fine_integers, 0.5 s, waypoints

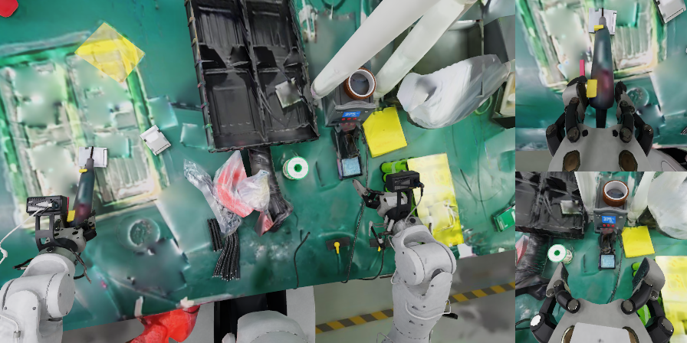R 454 -250 201, 79 11 -60, 16 -99 2, 120. L 350 500 122, 49 4 -87, 8 -100 0, 48. Camera 444 192 965, 2 -16 -99, 0 -99 16
45352,-24953,20121,-27532,-2361,-13825,12020,34985,49950,12215,-30149,-1134,-7974,4797

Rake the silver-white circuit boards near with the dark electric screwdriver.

45352,-24953,20121,-27532,-2361,-13825,12020,35961,54667,14141,-30085,-1043,-8117,452
